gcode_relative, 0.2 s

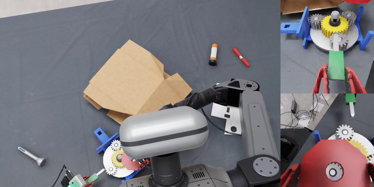R 188 55 117, -32 61 -72, 89 45 -1, 82. L 144 232 89, 39 -75 -53, -89 -45 -2, 19. Camera -26 80 1287, 36 -8 -93, -22 -98 0

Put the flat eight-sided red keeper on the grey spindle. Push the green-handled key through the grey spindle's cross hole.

T1 G91 G1 X12.0 Y31.1 Z1.3 A-0.2 B0.1 C1.2 S41.2
T2 G91 G1 X3.5 Y-6.6 Z-5.7 A0.2 B0.3 C-0.1 S0.0
